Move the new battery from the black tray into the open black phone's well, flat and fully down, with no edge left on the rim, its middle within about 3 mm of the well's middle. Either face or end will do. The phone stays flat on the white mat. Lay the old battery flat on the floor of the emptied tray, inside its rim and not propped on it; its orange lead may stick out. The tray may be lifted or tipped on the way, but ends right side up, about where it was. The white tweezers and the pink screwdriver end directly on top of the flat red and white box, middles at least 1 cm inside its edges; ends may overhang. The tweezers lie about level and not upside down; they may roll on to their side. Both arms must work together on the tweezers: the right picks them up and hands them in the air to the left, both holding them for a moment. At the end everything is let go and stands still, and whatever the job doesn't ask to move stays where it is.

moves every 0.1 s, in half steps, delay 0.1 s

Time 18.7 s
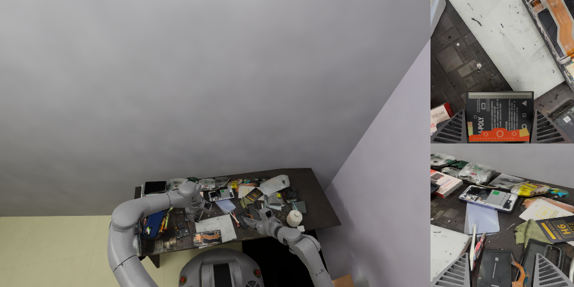C548 R547796385460569561584502554072e607765271 L475806390500599511454510412079e426675329

R501532489451516467492e615350700 L528494461501540504500
R514526479446524463492e642274712 L529494459501540504500
R551522484455528464492e629284673 L529492459501540504500
R612522501463538463492e609308621 L528494461501540504500
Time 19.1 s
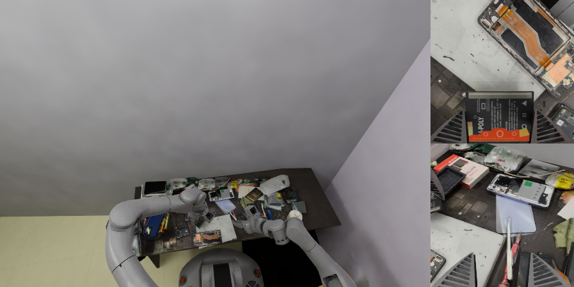C548 R528799379459579545580507560059e618751291 L481806382501599512431509428079e425672328

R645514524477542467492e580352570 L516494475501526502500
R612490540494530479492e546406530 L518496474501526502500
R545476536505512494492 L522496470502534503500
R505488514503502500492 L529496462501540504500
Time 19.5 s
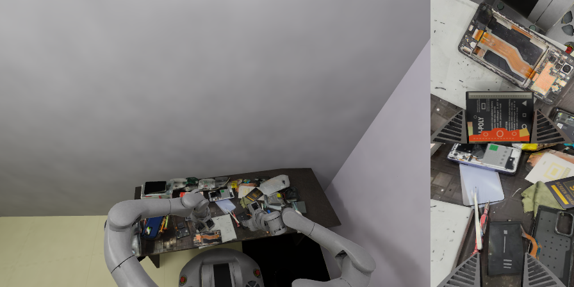C548 R546801382479588543590500544046e628733302 L484806376501599513417508445079e426670328

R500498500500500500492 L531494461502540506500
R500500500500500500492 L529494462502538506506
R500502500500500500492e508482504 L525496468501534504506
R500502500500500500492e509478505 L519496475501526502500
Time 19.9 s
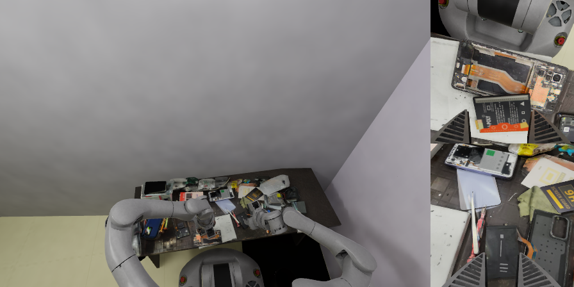C548 R546802381478588542589501545033e629731302 L490805369501599514405505468070e428667328

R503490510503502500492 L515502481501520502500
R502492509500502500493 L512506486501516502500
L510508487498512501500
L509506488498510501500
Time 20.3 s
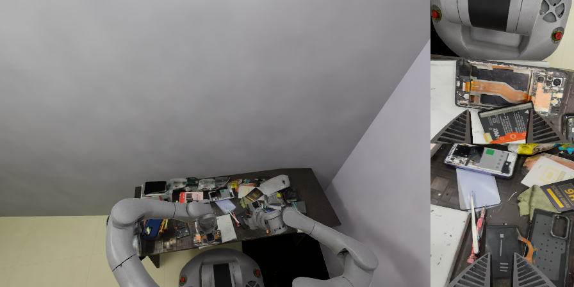C548 R546801382479588543590500544023e630729303 L492806366502599514402505479069e429667329

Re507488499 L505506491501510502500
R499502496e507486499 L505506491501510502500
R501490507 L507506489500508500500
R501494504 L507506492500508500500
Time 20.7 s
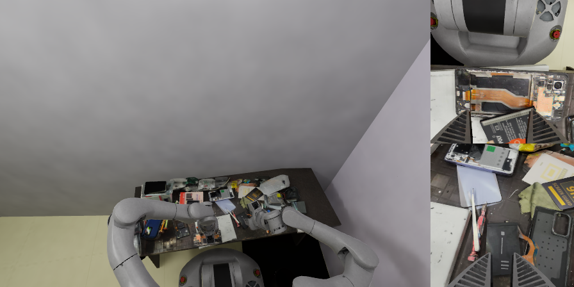C548 R546801382479588542590500544023e630728303 L493807365502599514401504485069e430667329

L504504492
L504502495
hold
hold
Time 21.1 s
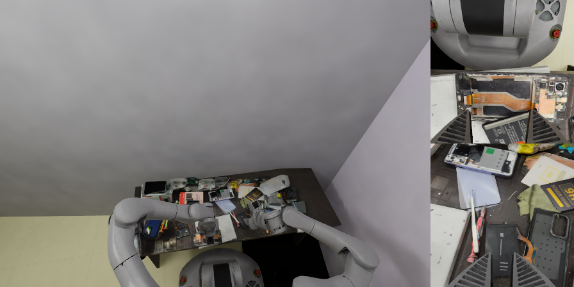C548 R546801382479588542590500544023e630728303 L494807364502599514401504487069e431667329

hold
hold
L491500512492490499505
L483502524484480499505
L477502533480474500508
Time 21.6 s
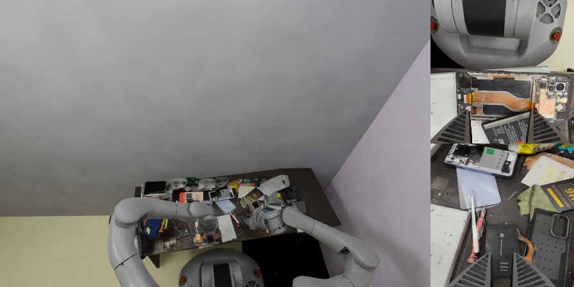C548 R546801382479588542590500544023e630727303 L492807366502600509402504480072e431668330

L476502531480472500506
L479502529481474502509
L482504522484480502506
L488504517487484500500
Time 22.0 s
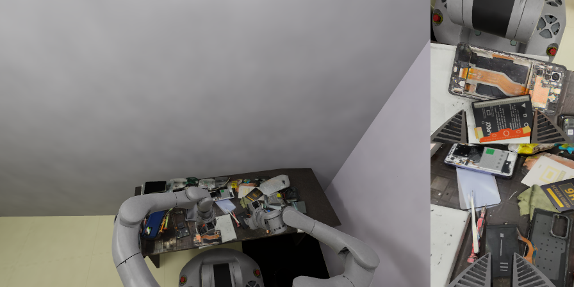C548 R546801382479588542590500544023e630727303 L488808372501600497407499464082e434671332

L493502508492490499500
L494500505494492499506e519496505
L494500505493492501506e524494504
L497494515494492499500
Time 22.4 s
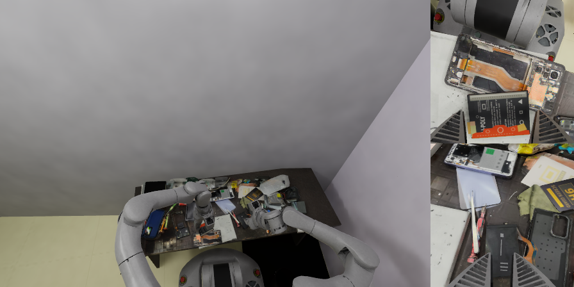C548 R546801382479588542590500544023e630727303 L487809374501600492409498458086e436673333

L494496512494492499500
L495500506493492501500
L495500506493492501500e523500507
L498500504494494499500e524496504
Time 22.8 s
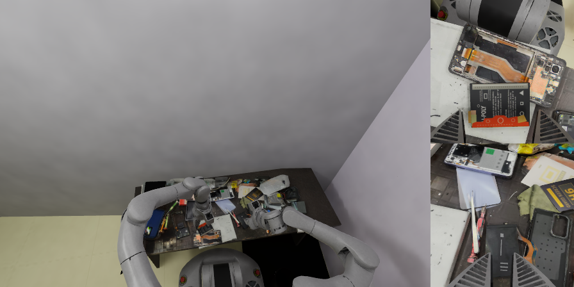C548 R546801382479588542590500544023e630727303 L485809376502599487412496453087e439674334

L501496507
L502496503
hold
hold
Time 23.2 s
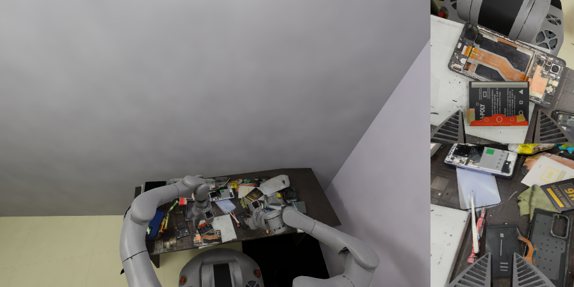C548 R546801382479588542590500544023e630727303 L485808377502599487412496452087e441673334

hold
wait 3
L500508500503500500500
L500516500506502498500
L496518501507502499500
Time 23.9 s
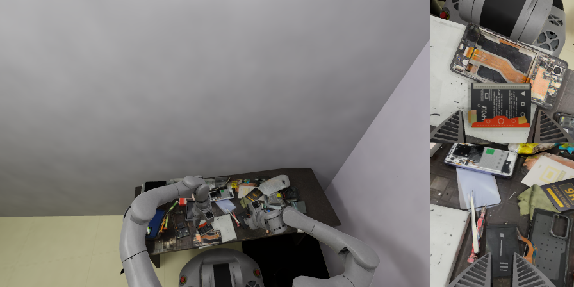C548 R546801382479588542590500544023e630727303 L486810376503599488412497453087e441673334

L493514501
L496512501
L496512501
L496510501
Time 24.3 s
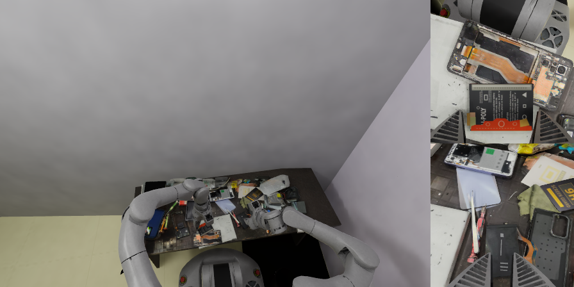C548 R546801382479588542590500544023e630727303 L486812376503599490412498453087e440674334

L496512501
L497514502
L497510502e508498501
L497506502e507494499
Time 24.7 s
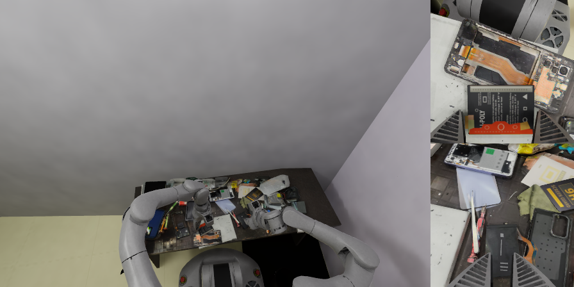C548 R546801382479588542590500544023e630727303 L485814376503599490412498453087e440674335

hold
hold
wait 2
L500500500500500500495
L500500500500500500495
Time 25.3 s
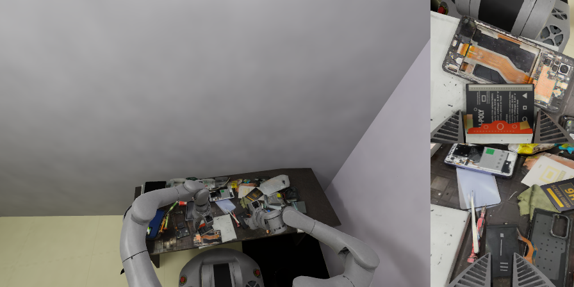C548 R546801382479588542590500544023e630727303 L485814376503599490412498453085e441674335

L500500500500500500492
L500500500500500500492
L500500500500500500492
L500500500500500500495
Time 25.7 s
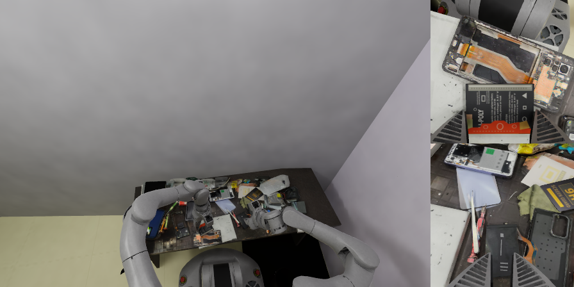C548 R546801382479588542590500544023e630727303 L485814376503599490412498453079e441674335

L500500500500500500495
L500500500500500500506
hold
L500488500
L500476500
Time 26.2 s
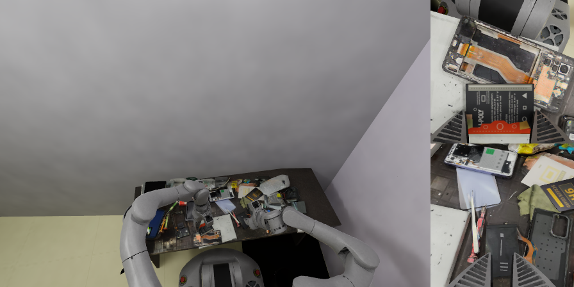C548 R546801382479588542590500544023e630727303 L485813377503600491412498453079e441673334

L506470488507510499500
L512470480513520500500
L515480481517524502500
L518490481520526502500
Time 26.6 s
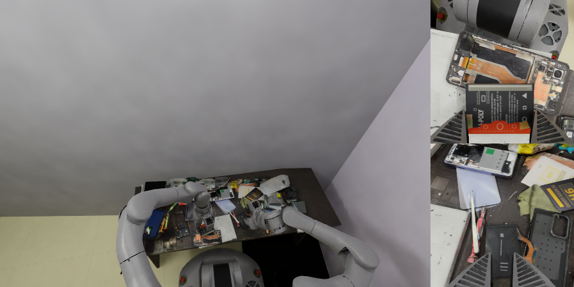C548 R546801382479588542590500544023e630727303 L488809373502600497407501463079e439667332

L517496479518524501500
L515496483514520502500
L511496489511516501500
L506498495507510499500
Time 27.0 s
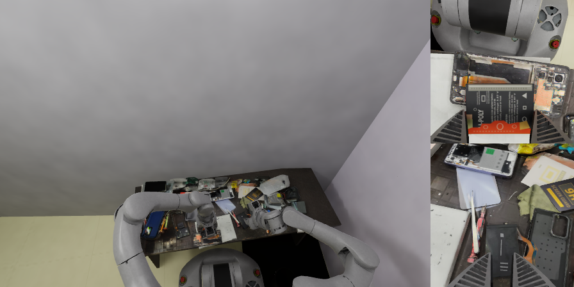C548 R546801382479588542590500544023e630727303 L491808369502600507403503477079e439663330

L505498496506508501500
L503498498508508501500
L506500495508510501500e493498498
L508498494507510499500
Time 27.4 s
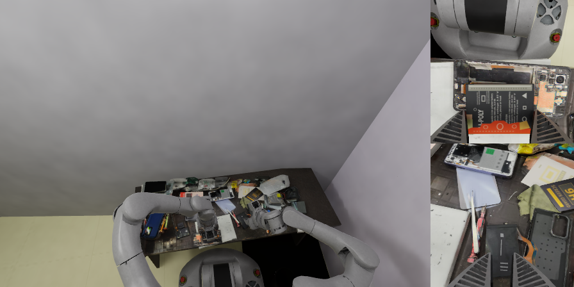C548 R546801382479588542590500544023e630727303 L492808368502599511402504483079e439661330

L507498492506508501500
L505500494506508501500
L503500500506504501500
hold
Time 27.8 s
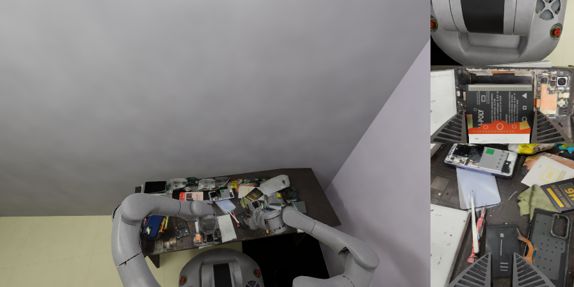C548 R546801382479588542590500544023e630727303 L494808366503599513401504487079e438661329

L501498504
hold
hold
hold
